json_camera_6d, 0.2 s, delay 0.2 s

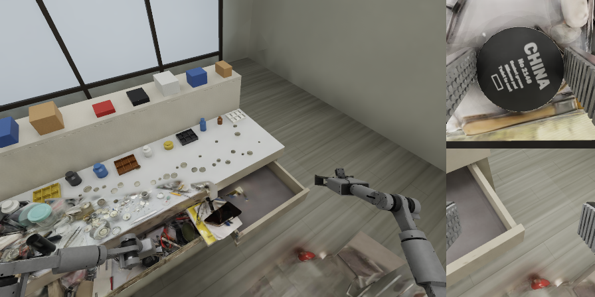R 438 122 900, 1 -7 100, 100 -2 -1, 81. L -325 481 938, -7 59 80, 93 -26 27, 64. Base. Camera 858, 1 -69 -72
{"right": {"position": [0.438, 0.122, 0.900], "rotation": [-0.020, -0.997, -0.068, 1.000, -0.020, -0.007], "gripper": 0.081}, "left": {"position": [-0.325, 0.481, 0.938], "rotation": [-0.369, -0.762, 0.532, 0.927, -0.261, 0.269], "gripper": 0.064}, "base": [0.000, 0.000, 0.000]}

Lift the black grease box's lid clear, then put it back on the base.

{"right": {"position": [0.438, 0.122, 0.900], "rotation": [-0.019, -0.998, -0.068, 1.000, -0.019, -0.006], "gripper": 0.081}, "left": {"position": [-0.319, 0.483, 0.936], "rotation": [-0.364, -0.762, 0.536, 0.929, -0.259, 0.263], "gripper": 0.060}, "base": [0.000, 0.000, 0.000]}
